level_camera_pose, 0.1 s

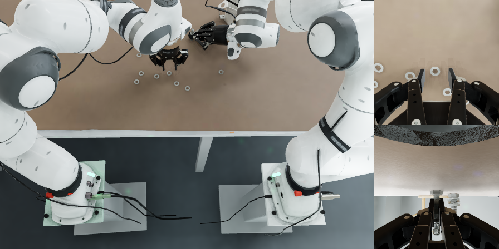R 36 960 776, -85 42 33, -36 1 -93, 10. L -52 951 618, -1 100 1, 100 1 8, 42. Camera 985, 1 93 37, 100 -2 0
R509740444415542533464501407010 L487738405499600501600501508042

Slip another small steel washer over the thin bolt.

R509742444415543532465500406000 L487741402500600500600500508042
